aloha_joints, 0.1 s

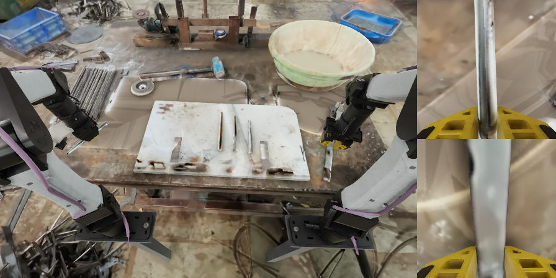R joints -17 100 57 -47 0 4, 271 -373 14, 0 0 -100, -36 -93 0, 22. L joints 28 91 60 -51 0 -114, 268 430 68, 13 7 -99, 61 78 13, 13. Camera -124 8 607, 57 4 -82, 3 -100 -3
[0.483, 1.592, 1.054, -0.886, -0.002, -1.993, 0.14, -0.297, 1.744, 0.995, -0.827, 0.000, 0.069, 0.23]

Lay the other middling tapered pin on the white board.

[0.403, 1.531, 1.103, -0.984, 0.021, -1.865, 0.00, -0.297, 1.744, 0.995, -0.827, 0.000, 0.069, 0.00]
